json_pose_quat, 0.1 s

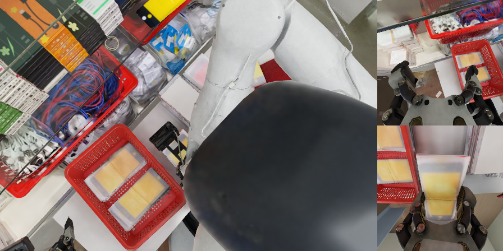R 230 -27 106, 24 -1 -97, -6 -100 0, 80. L 359 334 224, 79 -25 -56, -29 -96 1, 120. Camera 169 49 1100, 13 -14 -98, -74 -67 0
{"right": {"position": [0.230, -0.027, 0.106], "rotation": [0.003, 0.992, -0.029, 0.119], "gripper": 0.080}, "left": {"position": [0.359, 0.334, 0.224], "rotation": [0.073, 0.875, -0.129, 0.461], "gripper": 0.120}}

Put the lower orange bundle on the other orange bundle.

{"right": {"position": [0.234, -0.021, 0.106], "rotation": [-0.001, 0.993, 0.004, 0.118], "gripper": 0.039}}
